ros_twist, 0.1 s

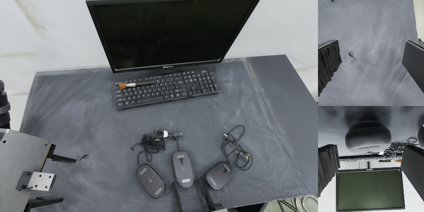R 573 -137 58, 37 79 -49, -89 45 6, 72. L 327 68 159, 18 -17 -97, -68 -74 0, 72. Camera 503 -50 555, 28 32 -91, 81 -59 4

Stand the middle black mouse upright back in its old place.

right_twist: {linear: {x: -0.031, y: -0.067, z: 0.142}, angular: {x: 0.68, y: 0.79, z: -0.50}}
right_gripper: {position: 0.072}
left_twist: {linear: {x: 0.000, y: 0.000, z: 0.000}, angular: {x: 0.00, y: 0.00, z: 0.00}}
left_gripper: {position: 0.072}
